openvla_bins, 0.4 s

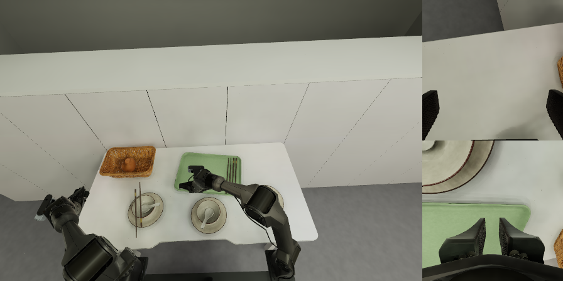R -85 246 946, -25 44 86, -97 -8 -23, 17. L -565 291 794, -36 32 87, 20 -89 41, 99. Camera 987, -3 -65 -76

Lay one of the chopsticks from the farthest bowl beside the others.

88 143 110 121 112 129 40 128 128 128 128 128 128 255
